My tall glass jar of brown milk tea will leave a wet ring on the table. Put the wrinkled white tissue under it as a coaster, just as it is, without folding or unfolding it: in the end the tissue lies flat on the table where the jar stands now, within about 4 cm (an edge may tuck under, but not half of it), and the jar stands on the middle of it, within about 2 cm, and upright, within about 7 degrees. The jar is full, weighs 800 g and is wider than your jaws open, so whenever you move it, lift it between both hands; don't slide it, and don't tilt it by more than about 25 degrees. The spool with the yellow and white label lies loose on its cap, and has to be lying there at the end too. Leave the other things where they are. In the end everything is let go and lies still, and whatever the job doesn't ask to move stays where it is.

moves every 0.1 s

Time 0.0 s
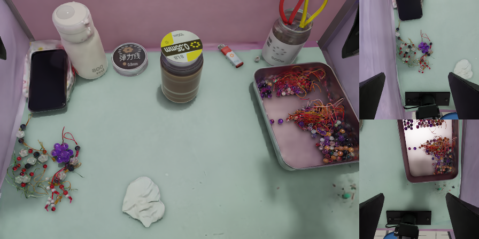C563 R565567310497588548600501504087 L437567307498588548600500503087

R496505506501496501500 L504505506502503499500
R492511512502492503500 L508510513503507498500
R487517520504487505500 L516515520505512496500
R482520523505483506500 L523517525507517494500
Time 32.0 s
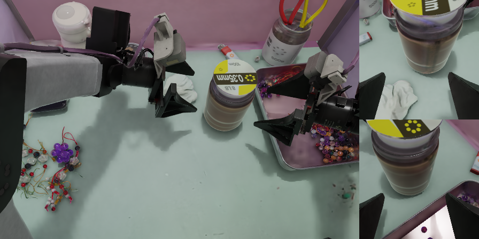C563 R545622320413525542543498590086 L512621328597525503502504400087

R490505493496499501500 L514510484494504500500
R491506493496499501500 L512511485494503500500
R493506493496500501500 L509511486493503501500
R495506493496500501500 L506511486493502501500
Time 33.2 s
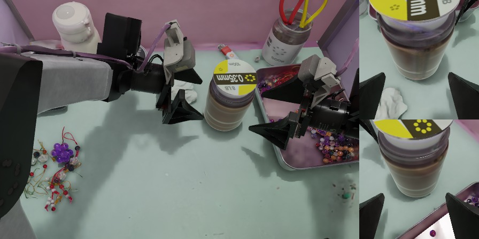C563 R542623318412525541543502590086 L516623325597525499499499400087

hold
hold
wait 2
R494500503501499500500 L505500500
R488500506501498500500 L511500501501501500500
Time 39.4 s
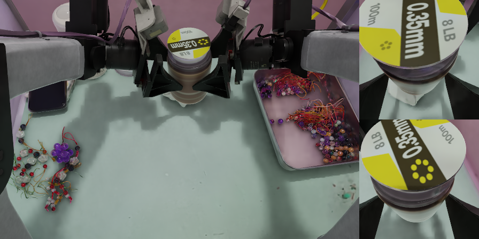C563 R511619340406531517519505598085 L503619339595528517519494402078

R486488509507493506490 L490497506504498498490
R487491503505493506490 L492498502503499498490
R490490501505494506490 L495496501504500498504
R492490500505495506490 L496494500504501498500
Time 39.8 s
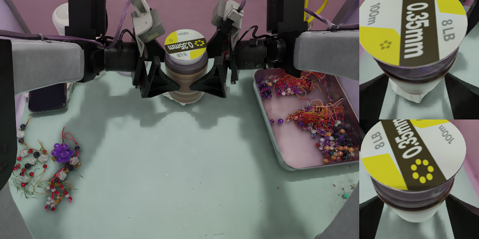C563 R510622341406530516518504598085 L501621341594528519521495402077

R492492498504495506490 L496495499504501498490
R492494496503495506490 L497496499503501498490
R493496495502495505490 L497497497502501498504
R493498495502495505490 L498499497502501498500
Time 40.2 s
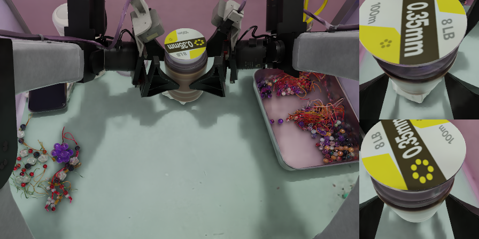C563 R510622342406529516517503598085 L501622341594527520521497402077

R494501496502496505490 L498501497502501498500
R494499496502496505490 L498500496502501498500
R494499494501496504490 L498500495
R494498494501496503490 L498500494
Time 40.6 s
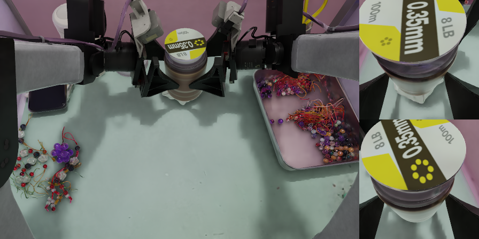C563 R510622343405528516517502599085 L501622342594526520522498402077

R494499493500496503490 L498500494
R494498494501496503490 L499500494
R494498494501496503490 L499499494
R494498494500496503490 L499499494
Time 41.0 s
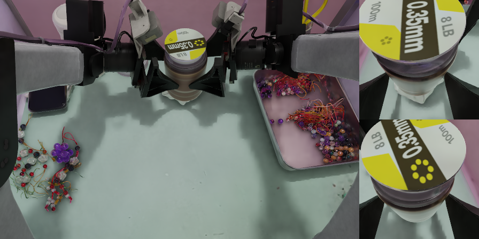C563 R510622343405528515516501599085 L501622342594526520521499402077

R495498494500497503490 L499499495
R495498494500497503490 L500499495
R495498495499497502490 L500499496
R496498495499498502490 L501499496
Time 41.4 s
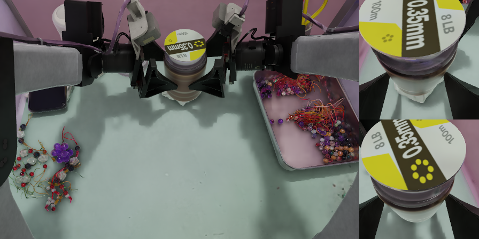C563 R509623342405527515515500599085 L500622341595525520521500402076

R496498496 L501499497
R496498496 L501499497
R497498497
R497498497
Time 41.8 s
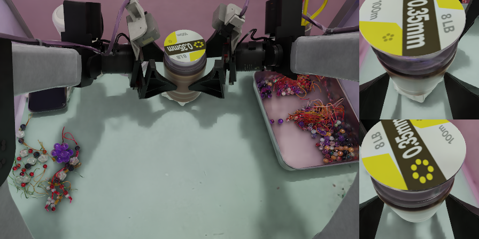C563 R509623342405526514515501599085 L500622341595525520521500402076

R497498498
R498498498
R498498498
R498498498
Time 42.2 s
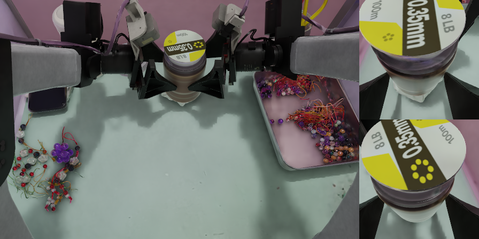C563 R509623342404526514515501599085 L500622341595525520521499402076

R498498499
R498498499
R498498499
R499498499
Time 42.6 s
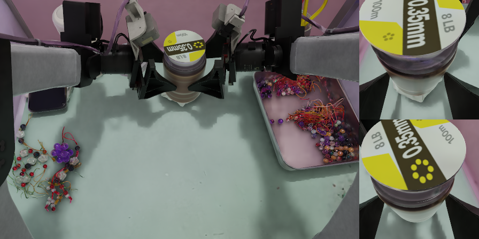C563 R509623342404526514515502599085 L500622341595525520521499402075

R499498499
R499498499
R499498499
R499498499
R499498499
R507499501499501501514 L499500501500500500514
R516500503498503501500 L496502500500501499512
R520502503499503501500 L491500499501500499509
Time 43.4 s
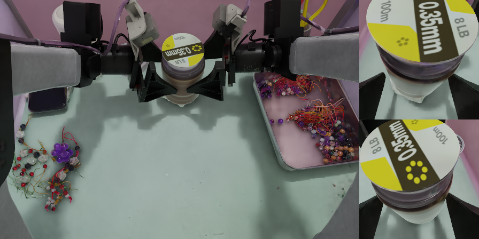C563 R508621340403523510511504599087 L500622340595525519521496402087

R526508507500506498500 L486497500
R530507509503507496500 L481497500504498500500
R532507510504509494500 L476495502506497500500
R533506513505510493500 L476495503507497501500
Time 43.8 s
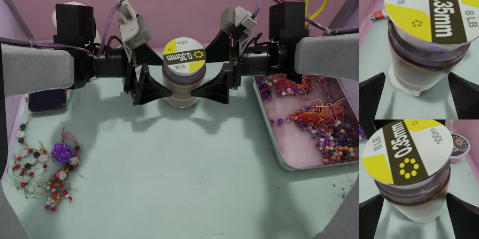C563 R510621337402518507509507599087 L496623338595525520523494403087

R533505514506510492500 L480496502506498501500
R532504514506511491500 L484498502506499500500
R531506515506511491500 L485500502506499500500
R531508515505511490500 L486501501505499500500
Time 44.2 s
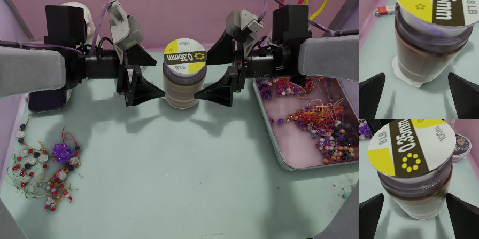C563 R511621336402517507508507599087 L493623338594525522524494403087

R531510516504511490500 L486501502505499501500
R531511516504511489500 L487501502504499501500
R529511517505511489500 L489500503505499500500
R528510518505511489500 L491498503505499500500
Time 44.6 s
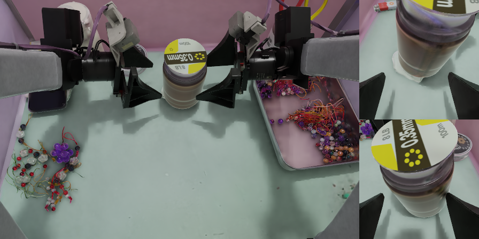C563 R512621335402516507508507599087 L491624338594526523525494403087

R528510518504511489500 L492498503505500500500
R528511518504511489500 L492497503505500500500
R527510518504511489500 L492497504505500500500
R523510517504510489500 L492497504505499500500
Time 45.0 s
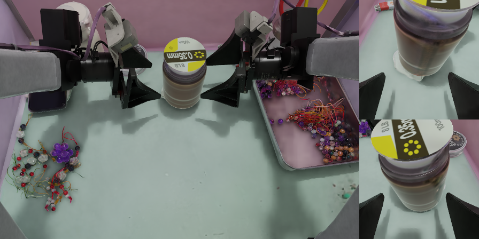C563 R516621337402517511512506599087 L490624338594526523525496403087

R516510513503508489500 L494497503504500500500
R511509511502506490500 L497498501
R508508508502505492500
R506507507501504494500
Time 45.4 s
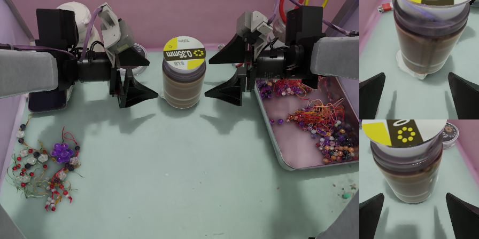C563 R518623339404523515516502599087 L489624338594525524525498403087

R504504505500503496500
R502503502
hold
hold
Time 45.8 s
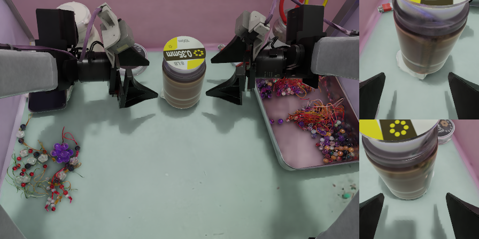C563 R519624340405526517518501598087 L489624338594525524525499403087

hold
hold
hold
hold
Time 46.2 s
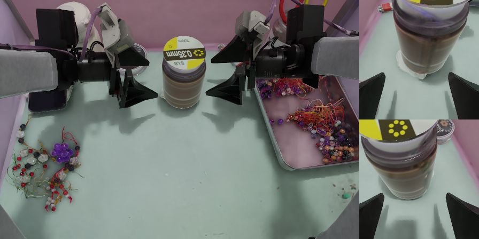C563 R519624340405526517519502598087 L489624338594525524525499403087

hold
hold
hold
hold
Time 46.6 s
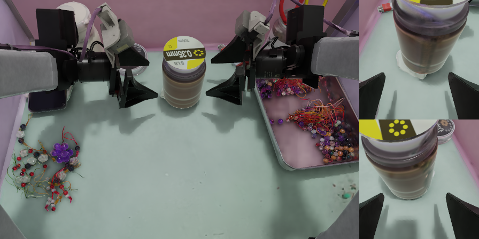C563 R519624340405526517519502598087 L489624338594525524525499403087

hold
hold
hold
hold
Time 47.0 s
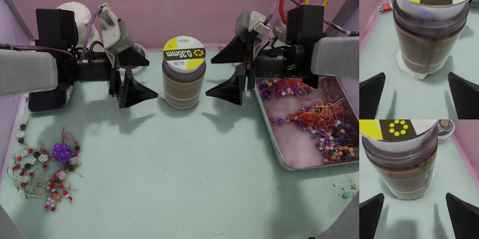C563 R519624340405526517519502598087 L489624338594525524525499403087

done
